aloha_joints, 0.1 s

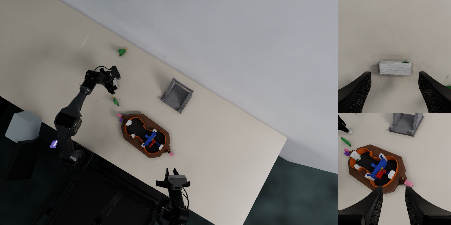R joints 5 54 -46 30 54 -26, 227 -187 242, 50 47 -73, 41 -87 -28, 32. L joints 10 130 -100 -9 59 48, 472 358 46, 15 -10 -98, -55 -83 0, 70. Camera 399 -84 1314, 7 5 -100, 50 -86 -1
[0.172, 2.274, -1.743, -0.160, 1.027, 0.836, 0.70, 0.095, 0.948, -0.798, 0.529, 0.943, -0.447, 0.32]

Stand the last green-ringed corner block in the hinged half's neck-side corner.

[0.165, 2.282, -1.757, -0.146, 1.045, 0.833, 0.71, 0.094, 0.944, -0.800, 0.545, 0.957, -0.458, 0.33]
